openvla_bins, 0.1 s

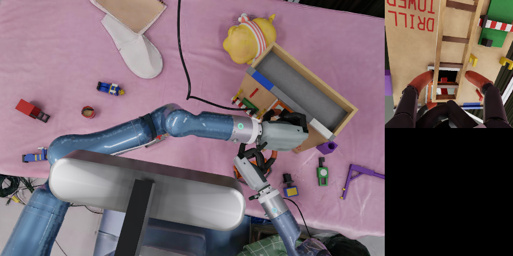R 200 36 974, 54 -83 16, -83 -49 25, 47, tips 29 97 122, 23 136 141, 4 69 73, -14 77 67, -32 79 67. L 225 -28 865, 32 -60 73, 84 54 8, 27, tips -18 95 116, -2 120 149, 7 71 81, 25 77 72, 45 80 77. Camera 1111, 0 -18 -98

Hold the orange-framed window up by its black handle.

129 128 128 131 128 126 0 128 128 128 128 128 128 128 128 128 128 128 128 128 128 128 128 128 128 128 128 128 0 128 128 128 128 128 128 128 128 128 128 128 128 128 128 128
